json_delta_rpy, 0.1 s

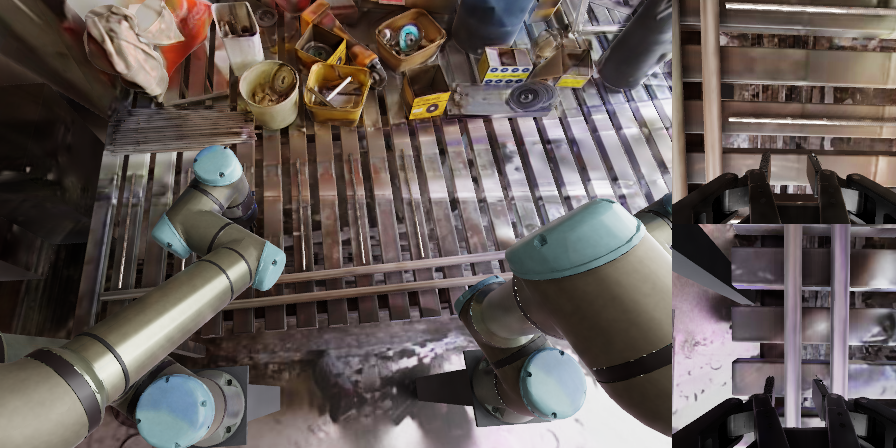R 251 -564 67, -1 0 -100, 100 3 -1, 40. L 380 231 84, 0 0 -100, 100 3 0, 39. Camera 13 50 976, 39 -3 -92, -7 -100 0

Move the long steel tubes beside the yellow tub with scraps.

{"right": {"grip": 0.45}, "left": {"position": {"x": -16.1, "y": -30.4, "z": -2.0}, "grip": 0.45}}
